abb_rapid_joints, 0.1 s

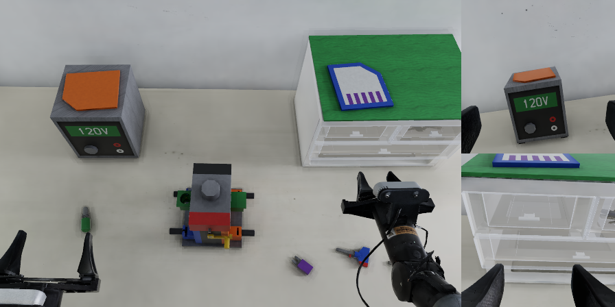R joints 4 71 -17 5 -32 -5, 339 -284 202, 95 2 -30, 2 -100 1, 52. L joints 0 2 -1 7 1 1, 187 297 262, 100 1 6, 1 -99 -12, 99. Camera 4 4 865, 51 0 -86, 1 -100 0
T_ROB_R: MoveAbsJ [3.8,71.4,-17.3,5.5,-32.5,-4.9], vmax, fine, tool0;
T_ROB_R: g_MoveTo 51.7;
T_ROB_L: MoveAbsJ [-0.4,1.5,-0.7,6.6,0.9,1.1], vmax, fine, tool0;
T_ROB_L: g_MoveTo 99.4;

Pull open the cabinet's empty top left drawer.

T_ROB_R: MoveAbsJ [5.4,82.9,-23.0,7.0,-39.5,-4.8], vmax, fine, tool0;
T_ROB_R: g_MoveTo 50.3;
